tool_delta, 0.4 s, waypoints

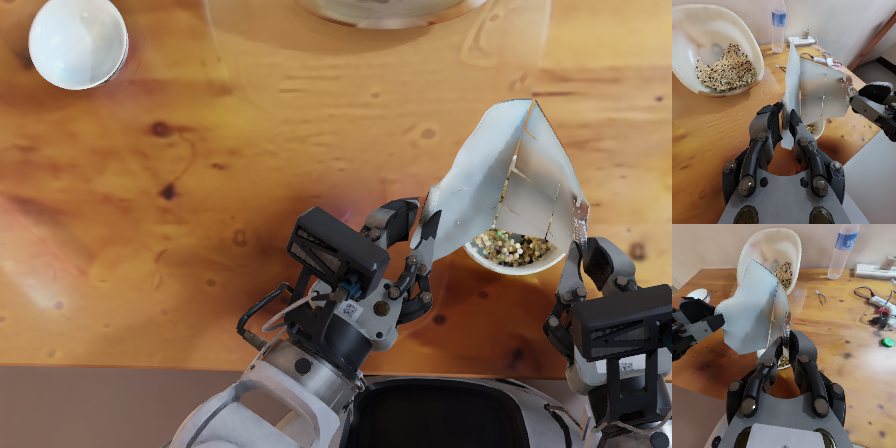R 113 679 16, -21 33 92, 98 8 20, 8. L -16 678 42, 54 31 78, 84 -14 -52, 8. Camera 874, -13 99 6, 99 13 0

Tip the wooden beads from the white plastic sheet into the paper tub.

R517460511506469512492 L513466475504470486492
